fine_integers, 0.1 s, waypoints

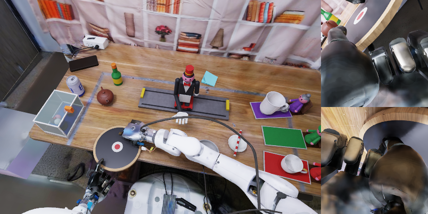R 382 240 16, -14 39 -91, -52 -81 -27, 0, tips 48 -165 228, 47 -170 230, 36 -145 142, 59 -145 137, 72 -151 118. L 266 315 7, 93 -27 26, 23 -11 -97, 54, tips -48 143 226, -48 209 224, -21 160 127, 2 159 126, 18 171 111. Camera 30 28 884, 54 9 -84, 16 -99 0
38153,23956,1594,-26747,7087,3423,0,4841,-16529,22767,4691,-16990,23027,3583,-14525,14210,5940,-14462,13672,7190,-15076,11825,26627,31515,730,-9288,11777,-15791,5378,-4822,14282,22635,-4840,20863,22391,-2081,15967,12670,187,15949,12641,1798,17141,11119

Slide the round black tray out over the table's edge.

37660,23873,2094,-26883,7047,3552,0,4810,-16408,22863,4708,-16815,22921,3583,-14525,14210,5940,-14462,13672,7190,-15076,11825,26536,31482,746,-9293,11784,-15790,1510,-4332,15385,22393,-4329,19468,22205,-2080,15967,12671,187,15949,12641,1798,17142,11119
